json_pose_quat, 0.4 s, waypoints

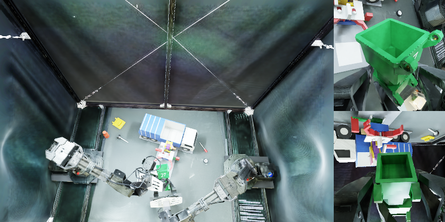R -101 -3 191, 83 14 -54, -15 99 3, 51. L -83 1 212, 35 -61 -71, -32 -79 53, 62. Camera -218 11 1257, 44 -2 -90, 3 -100 3
{"right": {"position": [-0.101, -0.003, 0.191], "rotation": [0.476, -0.060, 0.876, 0.048], "gripper": 0.051}, "left": {"position": [-0.083, 0.001, 0.212], "rotation": [0.310, 0.919, -0.097, 0.224], "gripper": 0.062}}

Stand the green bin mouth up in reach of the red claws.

{"right": {"position": [-0.102, -0.004, 0.191], "rotation": [0.474, -0.062, 0.877, 0.046], "gripper": 0.010}, "left": {"rotation": [0.310, 0.918, -0.099, 0.228], "gripper": 0.010}}
